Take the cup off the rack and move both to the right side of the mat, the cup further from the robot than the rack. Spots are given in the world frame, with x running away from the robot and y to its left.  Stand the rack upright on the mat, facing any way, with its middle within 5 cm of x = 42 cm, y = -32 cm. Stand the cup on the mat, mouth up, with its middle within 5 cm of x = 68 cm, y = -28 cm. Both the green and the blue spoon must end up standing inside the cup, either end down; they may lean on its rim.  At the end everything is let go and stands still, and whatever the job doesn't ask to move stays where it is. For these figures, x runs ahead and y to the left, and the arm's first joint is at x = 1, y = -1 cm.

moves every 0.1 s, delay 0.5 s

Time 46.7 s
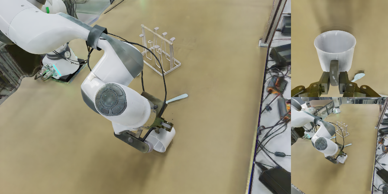C548 R497659356524590535416501555017e393563408

R492500489471502517490
R493500488471501517490
R495498487470501516490
R495497487470501516490
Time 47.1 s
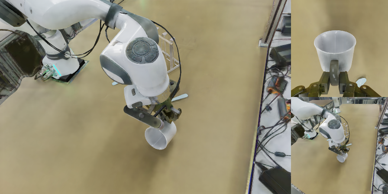C548 R499657359506599513416498555017e400555416

R495496487470501516490
R494498486471500516490
R495500484471500516490
R497504482471500515490
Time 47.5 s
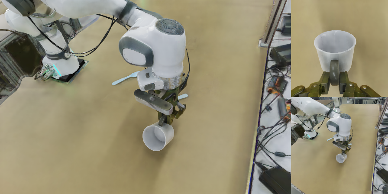C548 R498661358489599489417497555017e408553424

R499506480470500515490
R502507479470500515490
R505508479470499515490
R507509479472499513490
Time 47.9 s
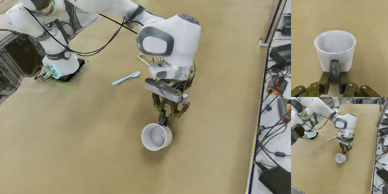C548 R497663358473590466417496556017e416555430

R508509479474498512490
R508506480479498508490
R509502480483498505490
R509498481487498502490
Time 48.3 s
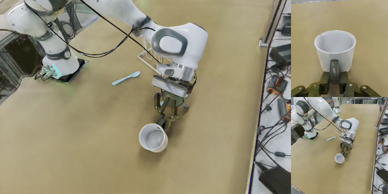C548 R495670357459574447418495557017e425562435

R508494482489498501490
R508492485491498500490
R507494486492498499490
R507496488492498499490
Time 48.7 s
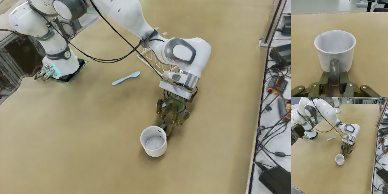C548 R495679356452560436418495557017e433573439

R507499488492498499490
R507499489493497500490
R507501489493497500490
R507503489493497500490
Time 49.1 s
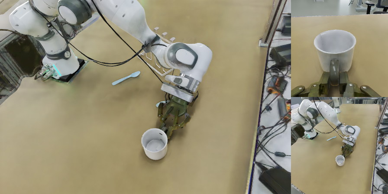C548 R495680355451558435418496558017e435577439

R507503489494497499490
R507502490494497499490
R507502490494497499490
R506502490494497499538
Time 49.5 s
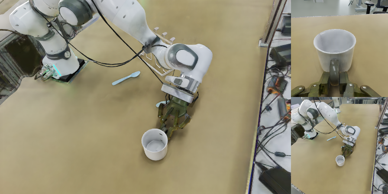C548 R495681354451557434419496558017e435578440

R506502490494497499538
R506501490494497499538
R507500490494497499531
R509497489494497498522
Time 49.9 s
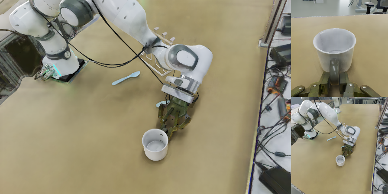C548 R495681354451557434419496558017e435579440

R509494489494497498513
R509493489494497498500
R509493489494497498500
R509494489494497498500
